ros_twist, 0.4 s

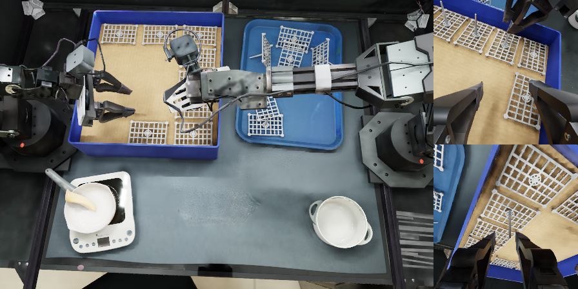R 78 64 128, 40 20 -90, -49 87 -2, 28. L 47 214 150, 12 -82 -56, -94 -27 20, 53. Camera -277 -1 813, 32 1 -95, 4 -100 0

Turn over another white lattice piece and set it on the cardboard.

right_twist: {linear: {x: 0.079, y: -0.101, z: 0.154}, angular: {x: -0.17, y: -0.01, z: -0.31}}
right_gripper: {position: 0.030}
left_twist: {linear: {x: 0.000, y: 0.000, z: 0.000}, angular: {x: 0.00, y: 0.00, z: 0.00}}
left_gripper: {position: 0.053}
